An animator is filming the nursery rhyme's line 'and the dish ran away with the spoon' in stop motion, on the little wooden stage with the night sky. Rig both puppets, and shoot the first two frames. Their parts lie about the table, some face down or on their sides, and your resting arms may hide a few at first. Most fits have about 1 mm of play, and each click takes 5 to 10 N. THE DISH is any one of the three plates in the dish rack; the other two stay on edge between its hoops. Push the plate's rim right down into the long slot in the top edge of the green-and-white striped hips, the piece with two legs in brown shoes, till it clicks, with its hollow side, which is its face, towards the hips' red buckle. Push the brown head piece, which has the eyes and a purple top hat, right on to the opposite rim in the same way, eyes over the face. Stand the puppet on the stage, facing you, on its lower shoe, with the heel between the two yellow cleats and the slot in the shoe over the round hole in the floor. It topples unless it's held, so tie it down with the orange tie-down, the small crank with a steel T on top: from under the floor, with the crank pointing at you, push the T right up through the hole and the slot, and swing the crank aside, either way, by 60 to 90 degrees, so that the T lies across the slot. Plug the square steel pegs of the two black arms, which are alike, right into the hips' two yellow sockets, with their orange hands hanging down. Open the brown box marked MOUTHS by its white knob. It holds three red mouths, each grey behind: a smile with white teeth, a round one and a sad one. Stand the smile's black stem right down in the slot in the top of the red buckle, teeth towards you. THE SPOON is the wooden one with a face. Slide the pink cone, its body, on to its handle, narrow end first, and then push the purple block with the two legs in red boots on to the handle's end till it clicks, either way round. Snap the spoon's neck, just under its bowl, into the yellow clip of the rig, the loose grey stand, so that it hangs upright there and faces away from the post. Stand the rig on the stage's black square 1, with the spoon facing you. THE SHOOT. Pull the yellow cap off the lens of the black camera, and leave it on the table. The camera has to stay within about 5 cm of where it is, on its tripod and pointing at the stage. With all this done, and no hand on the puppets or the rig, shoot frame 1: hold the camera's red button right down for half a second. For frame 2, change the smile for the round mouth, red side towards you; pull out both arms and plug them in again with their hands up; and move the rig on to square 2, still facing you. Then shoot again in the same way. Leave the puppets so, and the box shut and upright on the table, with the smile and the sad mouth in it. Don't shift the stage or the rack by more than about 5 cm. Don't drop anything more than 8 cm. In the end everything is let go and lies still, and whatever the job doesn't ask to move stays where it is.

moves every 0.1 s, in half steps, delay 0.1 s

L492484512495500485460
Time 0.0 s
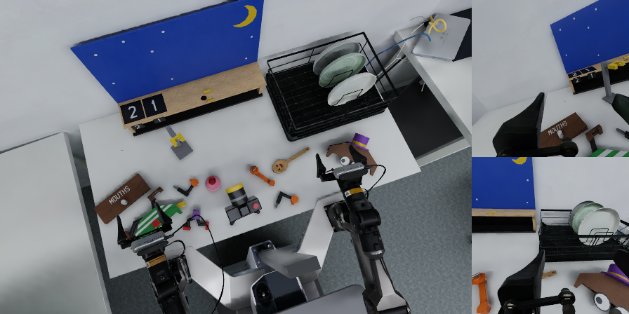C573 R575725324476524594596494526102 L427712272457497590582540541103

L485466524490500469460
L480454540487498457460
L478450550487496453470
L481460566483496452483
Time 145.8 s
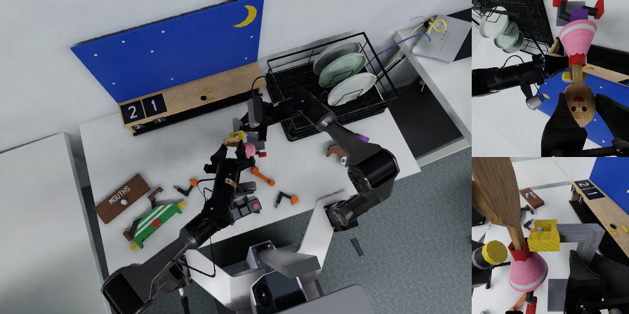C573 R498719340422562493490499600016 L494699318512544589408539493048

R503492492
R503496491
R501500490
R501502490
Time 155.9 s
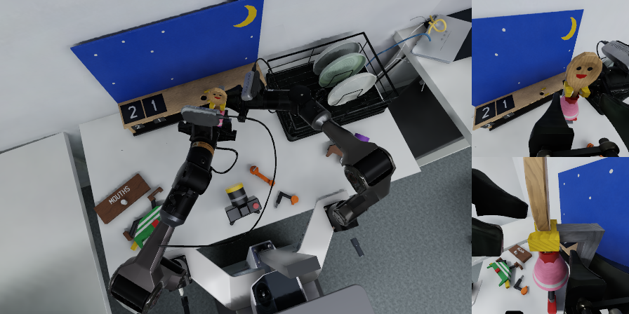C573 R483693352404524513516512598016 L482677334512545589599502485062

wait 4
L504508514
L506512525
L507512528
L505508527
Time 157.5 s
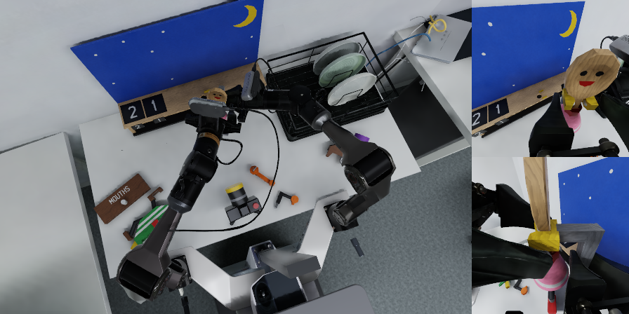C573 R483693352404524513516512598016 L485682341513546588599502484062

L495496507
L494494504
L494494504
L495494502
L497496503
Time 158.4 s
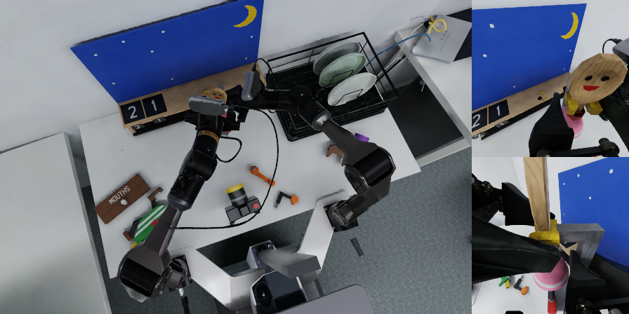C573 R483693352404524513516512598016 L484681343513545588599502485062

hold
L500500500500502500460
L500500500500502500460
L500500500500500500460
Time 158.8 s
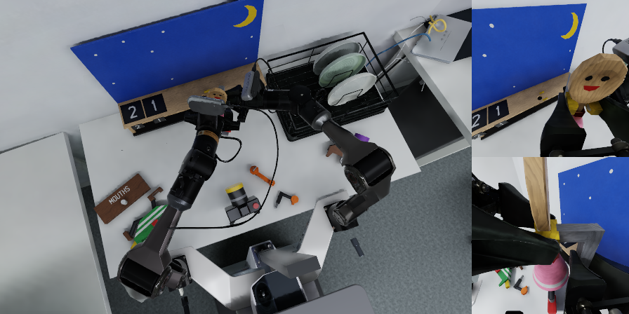C573 R483693352404524513516512598016 L484681343513545588599502485041

L501500498500500500460
L501500498500500500460
L500500500500500500460
hold
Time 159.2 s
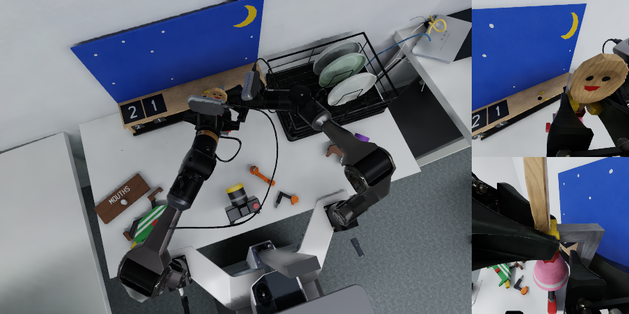C573 R483693352404524513516512598016 L484681343513545588599502484041

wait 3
R500500500500500500515
R500500500500500500515
R524496498500500500512
R549502498 L501490498
R561508496500504494500 L471484509507494498490
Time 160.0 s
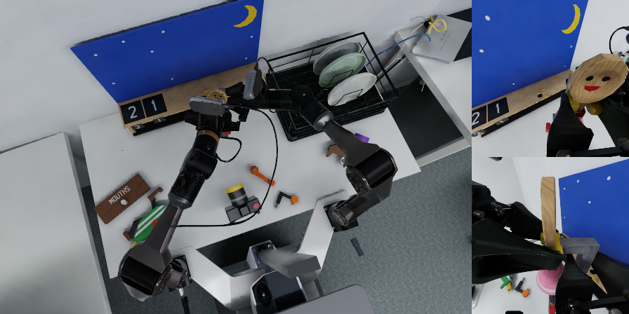C573 R486689352403521513516512598029 L484684343512547587599502485041

R562512492499506491500 L443488518507486498490
R556520490499508491500 L421494527509482499490
R541528493497506490500 L434490524509486499490
R547538493496512488500 L436488524511486500490
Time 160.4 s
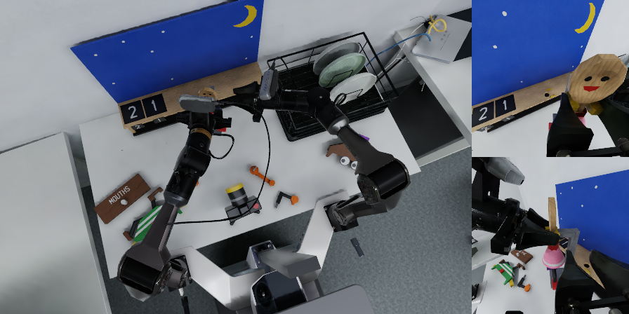C573 R494686350403520516519512597029 L476686345506547588600501492041

R556544490496520486500 L431486527513484500490
R570548488495526483500 L424488530513482500490
R554544496497524484500 L438488527510486501490
R556544498497524484500 L436490526510486501490
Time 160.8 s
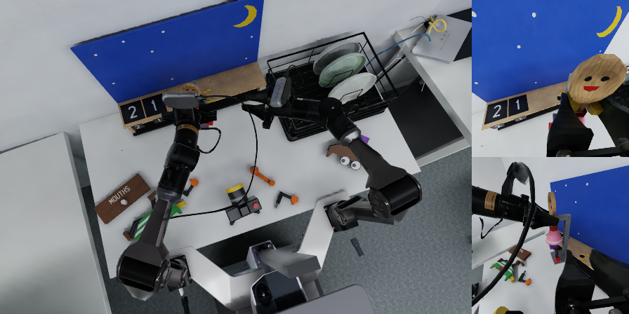C573 R503687347406523524528513595029 L464686349497545589600501502041

R560546498498526482500 L431490527512486502490
R572548495496530482500 L424488530513484500490
R556544498495524483500 L440488526512488502490
R558544499495526483500 L438488525510486501490
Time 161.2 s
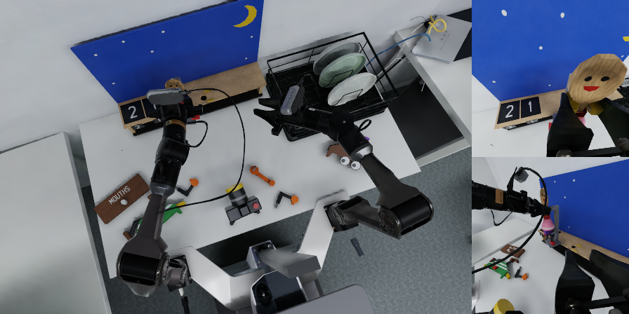C573 R513689344411527537542512590029 L451688354487543589599501513041

R562546498495528483500 L433486527512486502490
R573548496495532483500 L424484530513484500490
R559544500497526484500 L438480525512488502490
R562542498497526484500 L436478524512486502490
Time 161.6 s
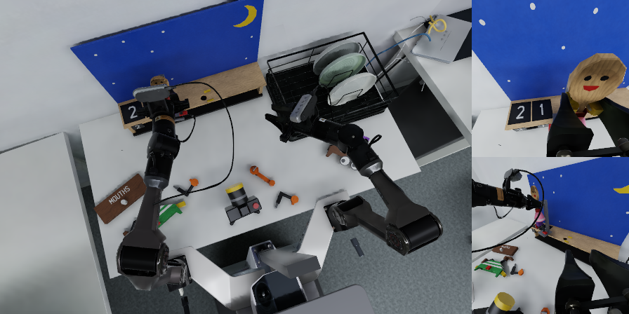C573 R521691341417531546552512585029 L441690357480542588598501522041

R569542497495528483500 L431478527514486503490
R578544495496532482500 L426480531515484501490
R587544494496536482500 L431494529512486502490
R592544492496540482500 L441508522512488502490
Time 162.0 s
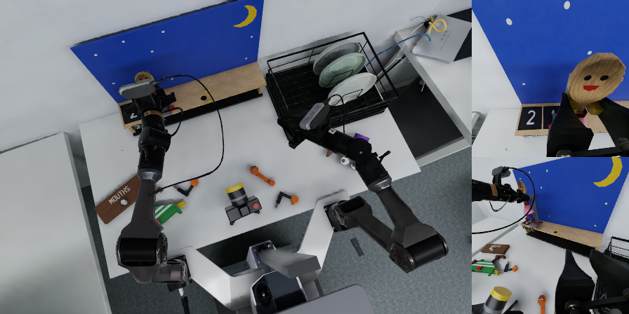C573 R532694338427536558565510575029 L428692361470540587595500532041

R575538497497532484500 L465504515509492503490
R577534497499532485500 L484494509508498503490
R582534495500534483500 L496484505506502502490
R566530500498528487500 L501484503506502502490
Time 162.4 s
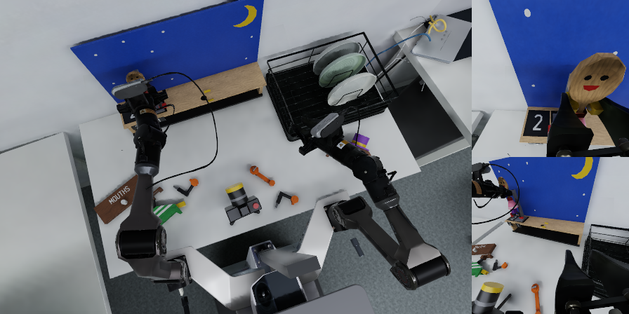C573 R544697335439540568577509563029 L423695363467537587593500536041

R570530499499530485500 L499484502
R570526495501528485500 L500484500
R570530493498528487500 L502484501
R563530495497524484500 L502486501
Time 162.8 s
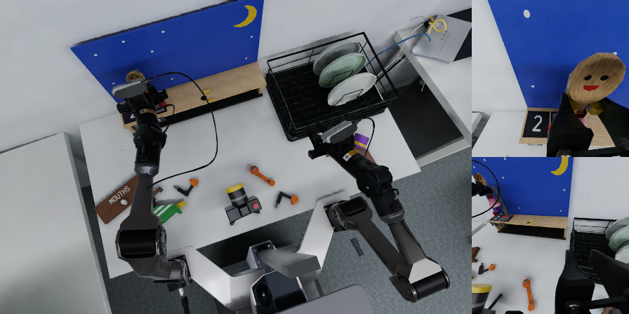C573 R553698333450542576585506552029 L423695363467537587593500536041

R554526498498520487500 L500488500
R544524501498518489500 L500488500
R539522503500516489500 L501490498
R532520505500512489500 L501492498
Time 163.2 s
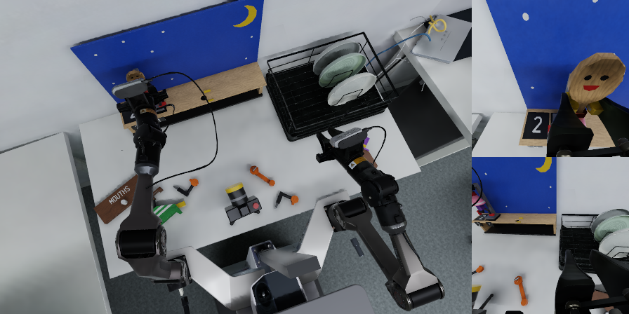C573 R561700331460544580590504543029 L423694363467536587594500535041

R528518505500512489500 L501492498
R526518505500510489500 L501492498
R526518505500510489500 L500496500
R524518504500508489500
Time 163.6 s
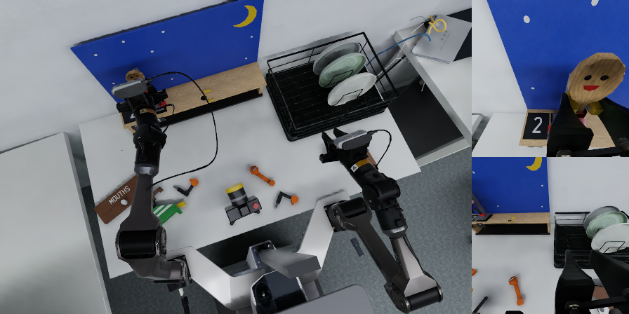C573 R565700330466545583593503537029 L423694363467536588594500535041

R518516504500506489500
R511516506499502491500
R507514509501502492500
R506512508501500492500
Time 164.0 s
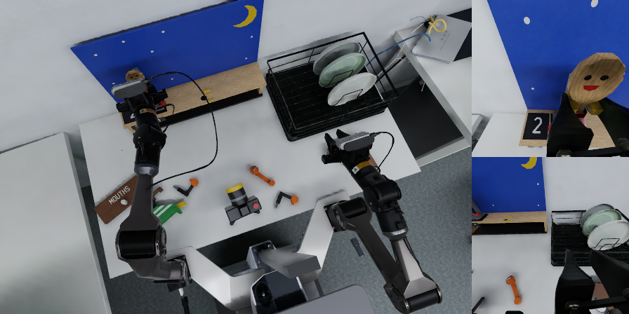C573 R567701329468546583594502535029 L423693363467535588594500535041

R504512508501500492500
R503512510501500492500
R503510510500500494500
R502506507
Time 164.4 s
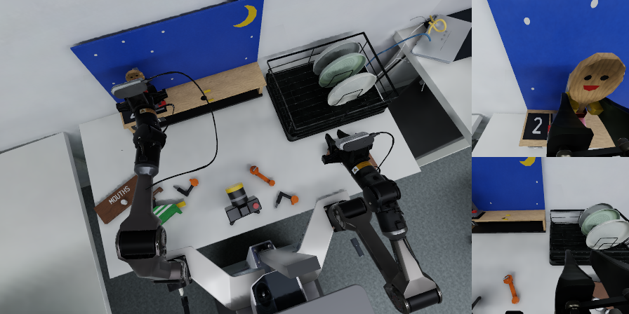C573 R568702330470547583594499534029 L423693363467535588594500535041

R498502506
R499502504
hold
hold
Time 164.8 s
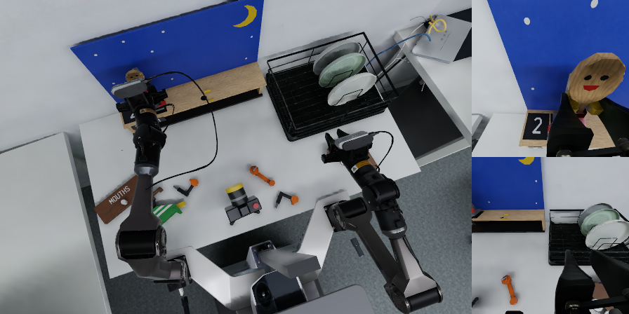C573 R567703330470547583594499534029 L423693363467535588594500535041

hold
hold
hold
hold
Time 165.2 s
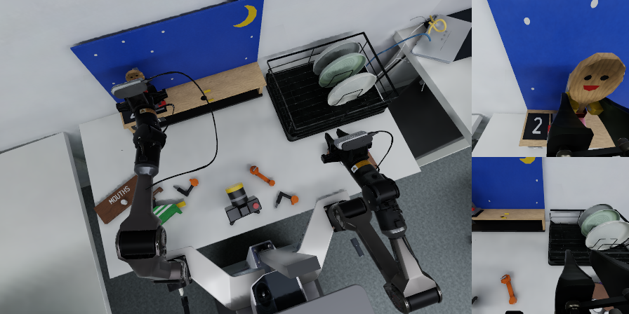C573 R567703330470547583594498535029 L423693363467535588594500535041

hold
hold
hold
hold
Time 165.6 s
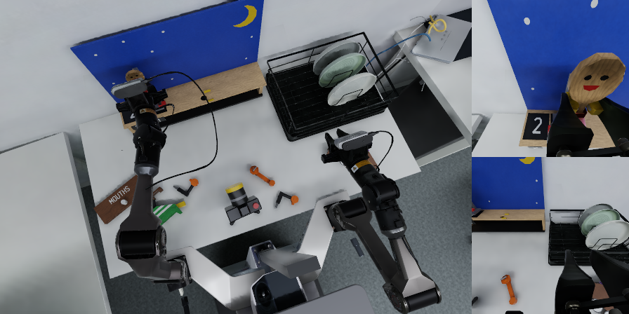C573 R567703330470547583594499535029 L423693363467535588594500535041

L498502499502502505490
L499506497505504510490
L501514498503504510490
L499520497502502505490
L497516497
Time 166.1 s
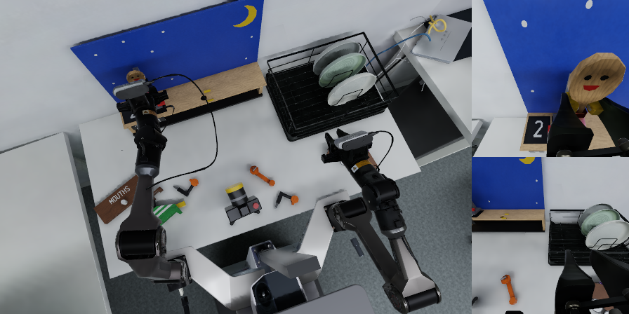C573 R567703330470547583594499535029 L424694364468531589594503533041

L497510497
L495508496
L493508495
L493508495
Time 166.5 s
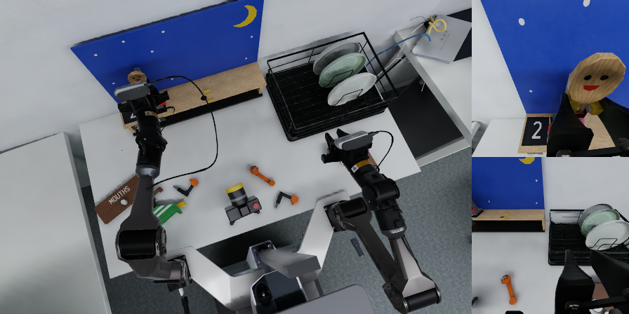C573 R567703330470547583594499535029 L424694364468530590595502532041

L493508495
L493508495
L493506495
L495502496
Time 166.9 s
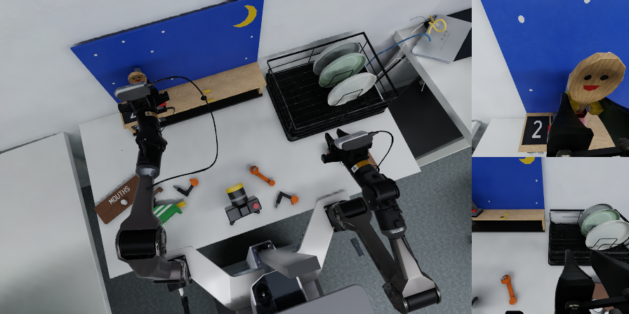C573 R567703330470547583594499535029 L424695364468531590595503533041

L495502496
L495502496
L496500499
hold
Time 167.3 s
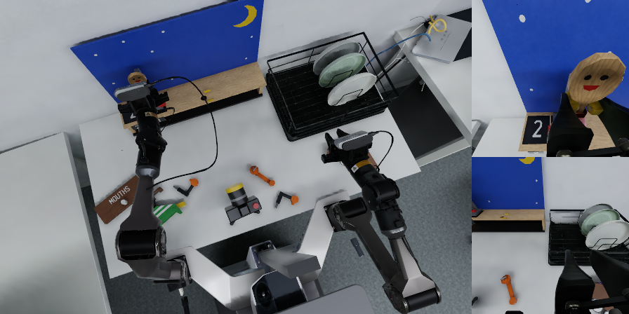C573 R567703330470547583594499535029 L424695363468531590594503533041

hold
L501498498497498497490
L501494498496498494490
L501498498496498492490
L501502498498498493490
hold
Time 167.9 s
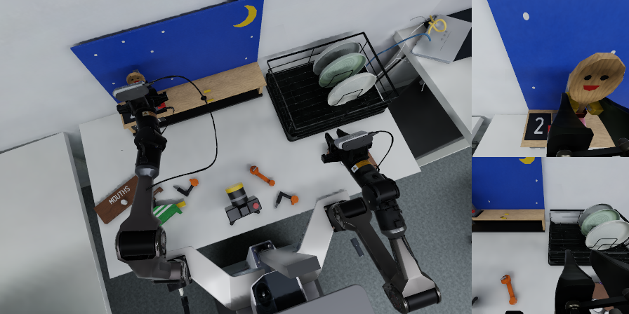C573 R567703330470547583594499535029 L423695363467534588594502535041

L503502503
L503502503
L503502503
L503502503
L503502503
L504502501
L504502501
L504502501
L503502503
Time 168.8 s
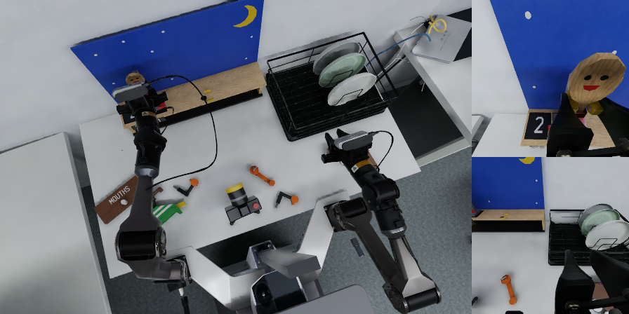C573 R567703330470547583594499535029 L423695362467534588594501535041

L505500504
L504500501
hold
hold
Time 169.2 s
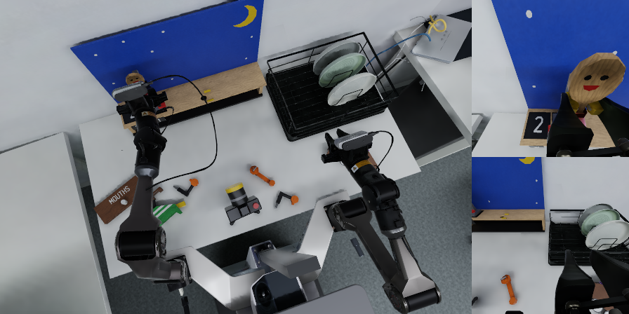C573 R567703330470547583594499535029 L423695362467534588594500535041

hold
L500500500500500500525
L500500500500500500525
L509492475500500500521
L516496448
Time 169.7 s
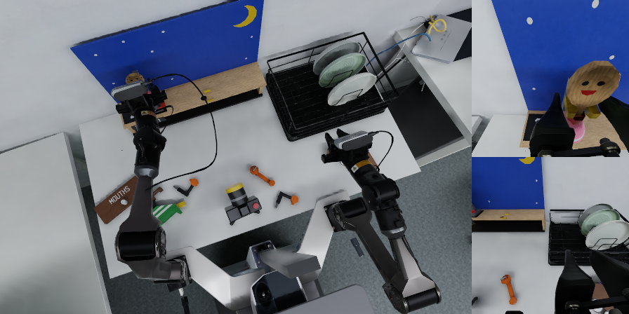C573 R567703330470547583594499535029 L423692362467532589594499535064

L517514432487504502500
L515530427477506505500
L509552433468510508500
L502566439463512508500
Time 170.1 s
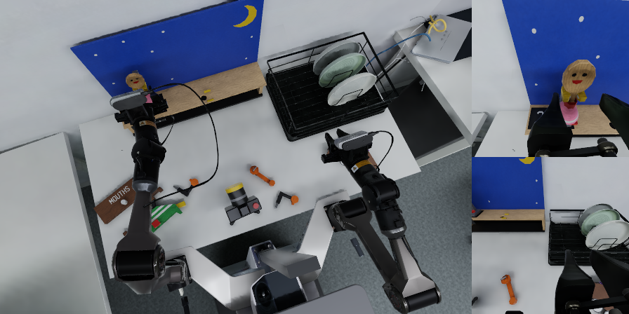C573 R567703330470547583594499535029 L426690352470535589595502531064

L499574442461514508500
L494578439459514509500
L496582433454516509500
L499588425450520510500
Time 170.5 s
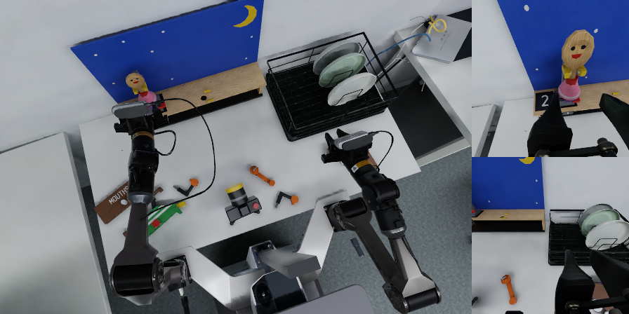C573 R567703330470547583594499535029 L427696344475547585597511523064

L500590422448522509500
L503592418446522509500
L504574440460516505500
L505574438460516505500
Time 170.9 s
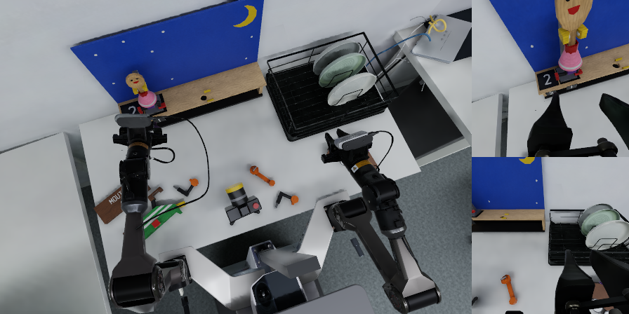C573 R567703330470547583594499535029 L427706332481566573598521506064

L503576431458518506500
L502566441463516504500
L503570436460518505500
L504574429456518504500
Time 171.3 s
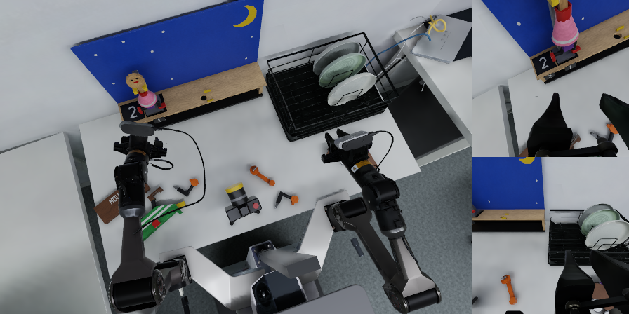C573 R567703330470547583594499535029 L426712324484576563597525494064

L505566438463514504500
L505568432461516503500
L505572425458518504500
L503562437463514504500
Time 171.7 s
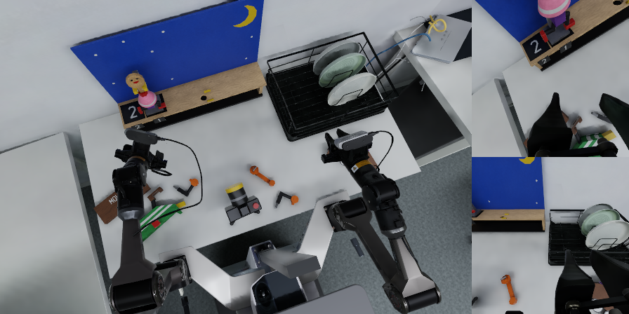C573 R567703330470547583594499535029 L427719315486585551594527481064

L505566432458516504500
L504570423456518506500
L502564433462516506500
L502566427458518506500
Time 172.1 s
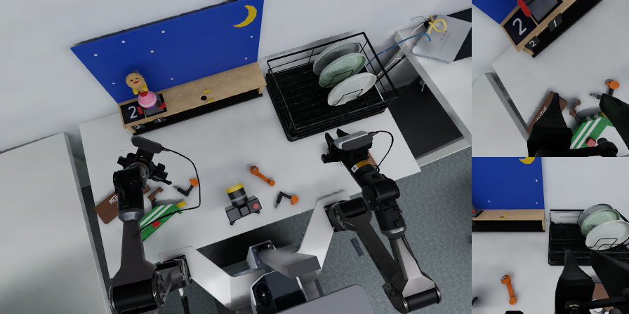C573 R567703330470547583594499535029 L427726307488592537591525468064

L500568422455518508500
L501558430462516506500
L501564424458518506500
L503568418453520507500
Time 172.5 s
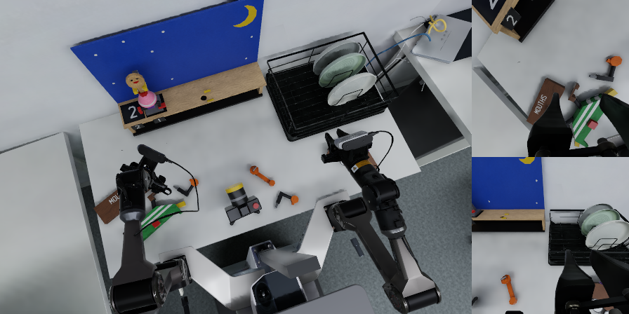C573 R567703330470547583594499535029 L427731299486596526588524459064

L503558431460516505500
L503562425456518506500
L504568417453520507500
L504560427458516506500
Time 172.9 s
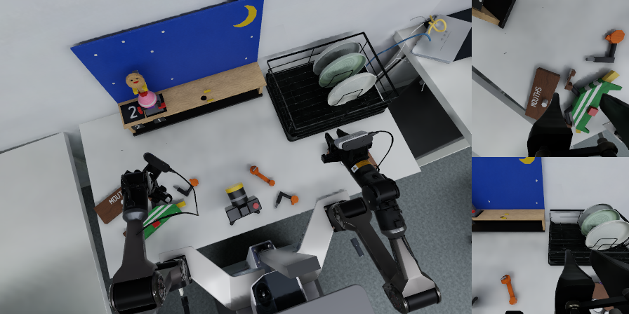C573 R567703330470547583594499535029 L427738290484598511582519447064

L503558425456516506500
L502554427458516504500
L503554425458518504500
L502542439465514503500
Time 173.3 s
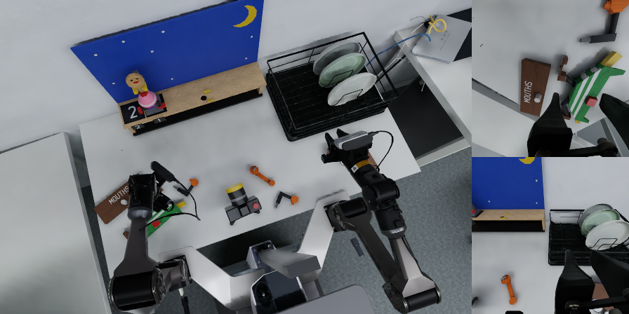C573 R567703330470547583594499535029 L427744283481598497577513438064

L500536445469512504500
L501534448471510505500
L502534446471510505500
L501532448471508503500
